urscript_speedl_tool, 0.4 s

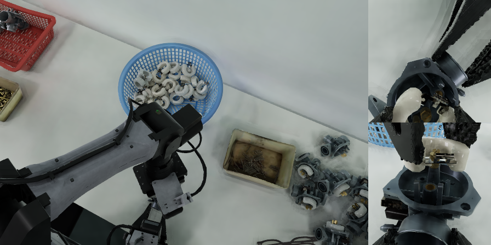R -75 733 72, 24 21 95, 97 -1 -25, 37. L -57 682 115, 1 95 -31, -90 -13 -42, 40. Camera 770, -1 92 39, 100 1 0

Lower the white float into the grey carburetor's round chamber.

speedl(in_tool([0.000, 0.000, 0.000, 0.00, 0.00, 0.00]), a=5) # right
rq_move(164) # right
speedl(in_tool([-0.002, 0.001, 0.008, 0.00, 0.00, 0.00]), a=5) # left
rq_move(158) # left
